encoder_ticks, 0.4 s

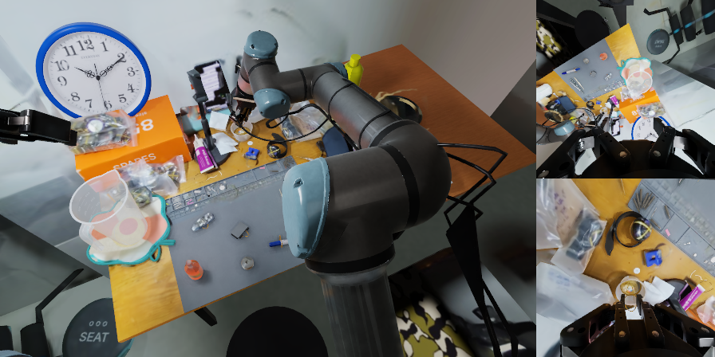R joints 107 -37 55 -122 -78 -41, 777 128 69, 16 26 -95, -86 51 0, 27. L joints 72 -126 111 -103 -82 -16, 377 355 432, 49 -2 -87, 2 100 -1, 88. Camera 85 -1 769, 56 4 -83, 4 -100 -2
3264,1630,2677,661,1156,1585,27,2862,613,3308,873,1111,1871,88

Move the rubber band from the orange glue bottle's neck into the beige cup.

3265,1632,2695,642,1156,1586,17,2862,613,3308,873,1111,1871,88
